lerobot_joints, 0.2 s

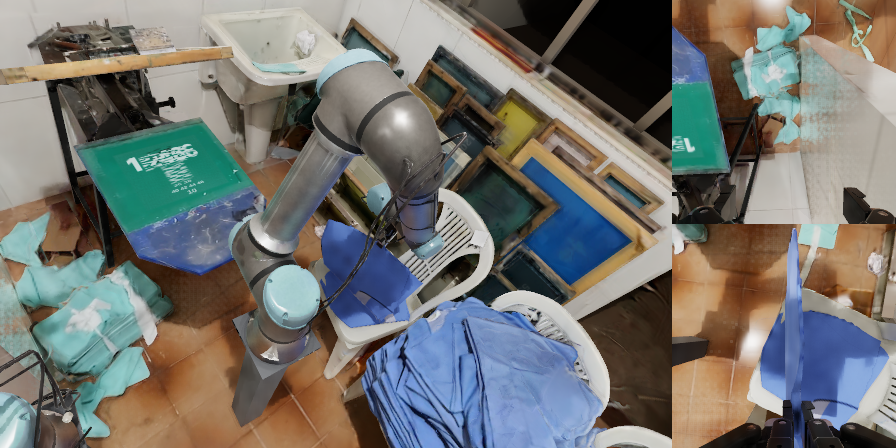R joints -2 -72 129 -147 -90 74, 118 -697 -12, 0 1 -100, 24 -97 -1, 9. L joints 43 -125 110 -94 -69 -45, 377 180 422, 46 3 -89, -3 100 2, 87. Camera -252 43 937, 40 -51 -76, -53 -80 26
{"right_j1.pos": -2.0, "right_j2.pos": -71.6, "right_j3.pos": 128.9, "right_j4.pos": -146.8, "right_j5.pos": -90.1, "right_j6.pos": 74.0, "right_grip.pos": 11, "left_j1.pos": 43.1, "left_j2.pos": -125.2, "left_j3.pos": 110.4, "left_j4.pos": -93.8, "left_j5.pos": -69.4, "left_j6.pos": -44.5, "left_grip.pos": 100}

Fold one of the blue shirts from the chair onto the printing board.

{"right_j1.pos": 0.6, "right_j2.pos": -75.7, "right_j3.pos": 127.2, "right_j4.pos": -141.4, "right_j5.pos": -89.9, "right_j6.pos": 59.4, "right_grip.pos": 0, "left_j1.pos": 43.1, "left_j2.pos": -125.2, "left_j3.pos": 110.4, "left_j4.pos": -93.8, "left_j5.pos": -69.4, "left_j6.pos": -44.5, "left_grip.pos": 100}
